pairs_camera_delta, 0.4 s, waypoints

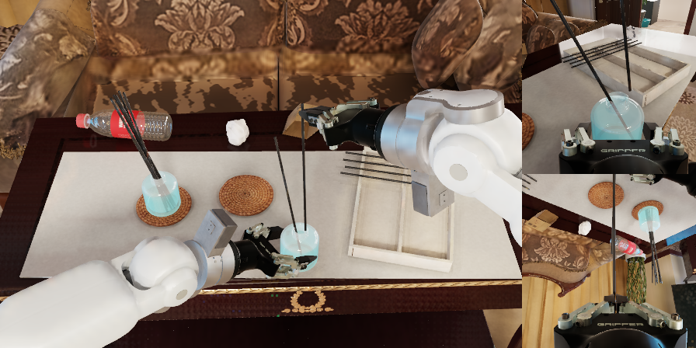R 63 -87 849, -55 -22 81, -80 41 -43, 2. L 72 127 1052, 72 -4 69, 58 58 -57, 68. Camera 886, -2 -69 -72

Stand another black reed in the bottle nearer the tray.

R: position x=-14 y=-1 z=-7 rotation rx=+1.5 ry=+0.1 rz=-2.8 grip=-2 | L: position x=-1 y=+3 z=+1 rotation rx=-0.2 ry=-0.2 rz=+0.2 grip=-10
